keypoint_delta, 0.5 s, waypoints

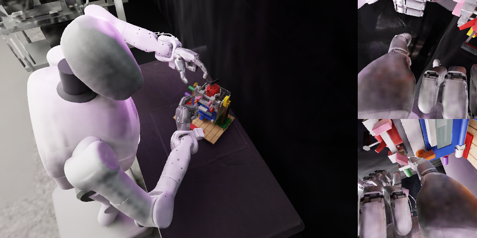R 66 860 685, 63 1 78, 33 90 -28, 27, tips -50 -76 196, -47 -111 196, -27 -77 96, -7 -80 91, 11 -88 81. L 62 754 724, 27 53 -80, 96 -26 15, 68, tips -57 57 196, -57 137 197, -27 77 97, -6 80 92, 12 87 83. Camera 1063, -1 83 56, 100 1 0

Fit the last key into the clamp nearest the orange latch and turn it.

R503499507505510496499495500t502496498i501503499m500500500r500500500l500500500 L500500500504499501495502500t500501500i500500500l500500500
